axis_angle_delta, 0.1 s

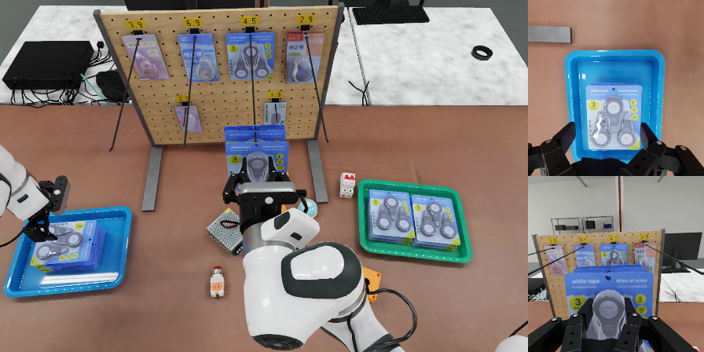R 400 11 439, 98 5 -17, 5 -100 -1, 47. L 384 545 186, 0 0 -100, -100 -8 0, 89. Camera -4 -2 1010, 55 0 -84, 0 -100 0

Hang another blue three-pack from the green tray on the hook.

right position: 0.4 0.2 0.1; rotation: -0.82 0.03 0.57 0.7; gripper: 0.7
left position: 0.0 0.0 0.0; rotation: -0.07 -0.72 -0.69 0.1; gripper: 8.9
